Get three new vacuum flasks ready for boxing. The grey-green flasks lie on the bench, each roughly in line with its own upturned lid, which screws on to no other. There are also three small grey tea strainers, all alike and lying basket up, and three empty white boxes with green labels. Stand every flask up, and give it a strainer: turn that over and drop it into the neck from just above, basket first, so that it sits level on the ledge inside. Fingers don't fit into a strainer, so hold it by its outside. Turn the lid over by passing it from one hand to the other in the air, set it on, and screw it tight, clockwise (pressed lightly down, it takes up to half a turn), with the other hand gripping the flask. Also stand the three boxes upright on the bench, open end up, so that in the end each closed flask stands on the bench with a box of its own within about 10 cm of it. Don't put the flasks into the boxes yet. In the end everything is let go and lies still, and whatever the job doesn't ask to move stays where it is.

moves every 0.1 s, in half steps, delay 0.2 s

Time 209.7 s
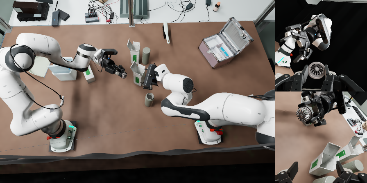C568 R512733376446569548530462588085e626641285 L481719368574485435442436449041e362657350

R583560556458534491500 L496468473536498544490
R583562549462534489500e480492533 L515488474537498545490
R580562542463534490500e481490545 L521502476539498546490
R583566535469534489500 L536522479540498544490
R582566529472534488500 L541536482540498544490
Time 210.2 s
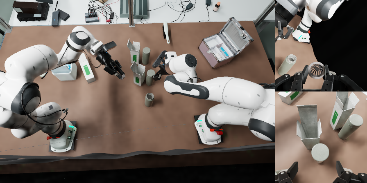C568 R535750391465589530557494582085e623639293 L481712361569540439470440426041e386638304

R580568521475532488500 L557558483537500545490
R579570515476530486500 L566570484537500545490
R578572510478530485500 L578586488540500544490
R579572505481530485500 L582594490542498545490
R580574503483528486500 L590600489539498546490
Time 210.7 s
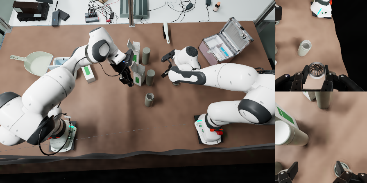C568 R557769397483597515579505561085e619637306 L494725355543582462490463408041e402645282

R582576505483528486500 L589598490539500546490e604586472
R572572505486526485500 L579590493535500541490
R563570507488524485500 L575582493533500537490
R533550505496512492500 L540552498515498520490
R508532506 L515526503503498507490
